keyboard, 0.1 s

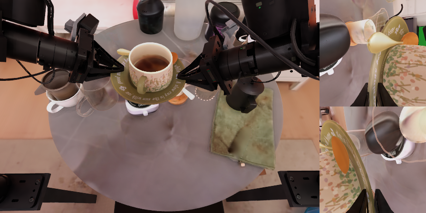R 58 279 247, -75 61 26, 59 79 -15, 10. L -95 276 266, 82 54 19, 56 -82 -10, 9. Camera 460, 1 86 51, 100 -1 0

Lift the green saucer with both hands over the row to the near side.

R> d4 s13 x10 L> d4 s14 x9
